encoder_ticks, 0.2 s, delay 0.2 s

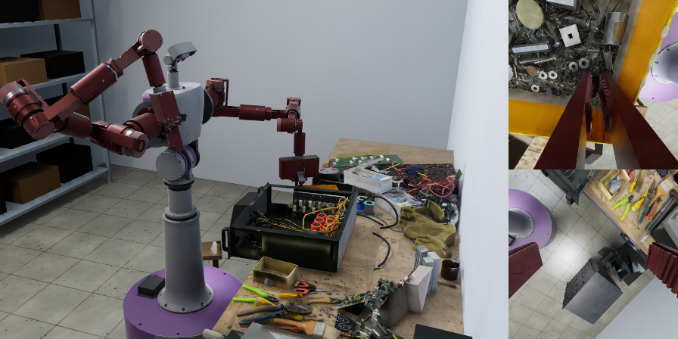R joints 80 26 -27 -108 125 113 2, 262 -470 413, 26 -1 -97, 64 -75 18, 92. L joints 5 66 2 -99 -84 87 -18, 466 186 30, 1 0 -100, -85 -53 -1, 6. Camera 946 -1676 835, -32 88 -34, 94 34 0
2956,2339,1739,817,3471,3332,2076,92,2105,2802,2067,917,1088,3041,1848,6

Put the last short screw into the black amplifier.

2956,2339,1739,817,3471,3332,2076,91,2104,2811,2067,932,1079,3044,1850,6
